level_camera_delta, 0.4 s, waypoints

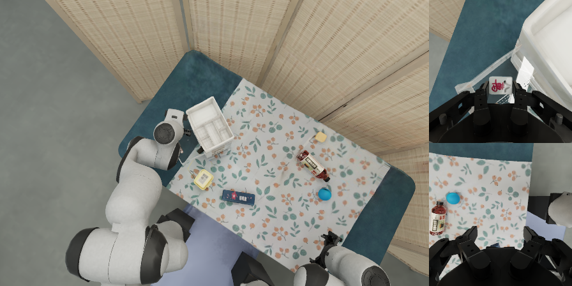R 381 925 -223, 2 100 -1, -52 0 -86, 85. L -166 1088 260, -1 96 27, 98 6 -19, 41. Camera 1241, 0 98 18, 100 0 0

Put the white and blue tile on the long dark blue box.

L509425468500500500484
